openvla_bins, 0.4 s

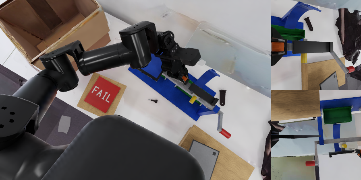R 257 372 740, 59 -78 20, 10 -17 -98, 5. L 196 -49 713, 55 57 61, -62 77 -16, 16. Camera 966, 0 -20 -98

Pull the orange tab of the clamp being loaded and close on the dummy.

119 98 109 134 107 125 0 120 123 130 128 128 128 21
